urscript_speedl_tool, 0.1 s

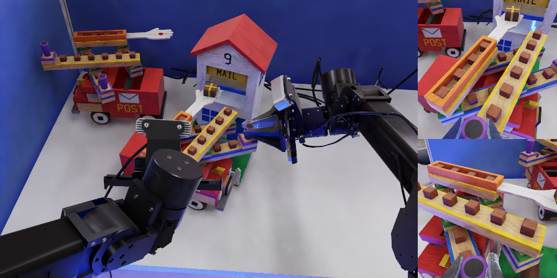R 97 507 498, -96 26 7, 8 1 100, 18. L -51 475 385, 3 43 90, 100 0 -4, 18. Camera 701, 2 73 68, 100 -3 0

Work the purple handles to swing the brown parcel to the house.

speedl(in_tool([0.006, -0.002, -0.009, -0.02, 0.02, 0.04]), a=5) # right
rq_move(210) # right
speedl(in_tool([0.002, -0.004, 0.007, -0.02, 0.02, -0.01]), a=5) # left
rq_move(209) # left
